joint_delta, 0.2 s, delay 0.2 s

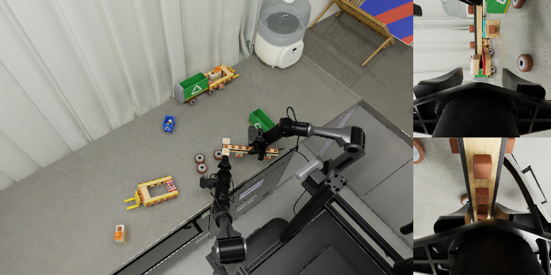R joints 36 84 -68 11 50 -15, 276 -55 147, 26 46 -85, -75 65 12, 31. L joints -29 75 -22 22 -38 -105, 290 85 147, 75 -64 -12, -9 9 -99, 63. Camera -135 486 1302, 43 -30 -85, -58 -81 0

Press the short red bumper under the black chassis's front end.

R500500500500500500469 L489527480480497514501
